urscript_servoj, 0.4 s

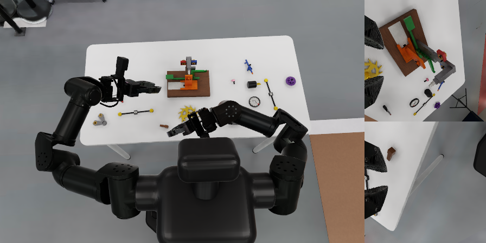R joints -45 -31 66 -112 62 -48 47, 285 116 109, 2 62 -79, -56 66 50, 23. L joints -37 62 -27 -105 87 62 -14, 474 172 209, 32 -73 -61, -57 -66 49, 45. Camera -24 57 1250, 30 0 -95, -2 -100 -1
servoj([-0.7927, -0.5331, 1.1438, -1.9522, 1.0838, -0.8381, 0.8241]) # right
rq_move(193) # right
servoj([-0.6378, 1.0798, -0.4732, -1.8288, 1.5264, 1.0802, -0.2393]) # left
rq_move(135) # left

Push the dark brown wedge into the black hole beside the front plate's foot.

servoj([-0.8861, -0.4450, 1.2203, -1.9087, 1.3148, -0.9882, 0.6934]) # right
rq_move(190) # right
servoj([-0.6378, 1.0802, -0.4728, -1.8265, 1.5264, 1.0823, -0.2368]) # left
rq_move(137) # left
